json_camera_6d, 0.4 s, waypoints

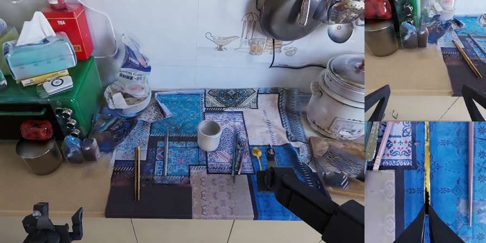R 292 222 970, 0 36 93, 100 1 -1, 5. L -342 259 793, 2 -41 91, 100 0 -2, 99. Camera 872, 1 -70 -71
{"right": {"position": [0.292, 0.222, 0.970], "rotation": [0.015, -0.933, 0.359, 1.000, 0.013, -0.008], "gripper": 0.005}, "left": {"position": [-0.342, 0.259, 0.793], "rotation": [-0.010, -0.910, -0.413, 1.000, -0.003, -0.019], "gripper": 0.099}}

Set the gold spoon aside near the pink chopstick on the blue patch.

{"right": {"position": [0.294, 0.225, 0.973], "rotation": [0.014, -0.937, 0.350, 1.000, 0.013, -0.005], "gripper": 0.000}, "left": {"position": [-0.342, 0.259, 0.793], "rotation": [-0.005, -0.910, -0.415, 1.000, 0.003, -0.018], "gripper": 0.099}}
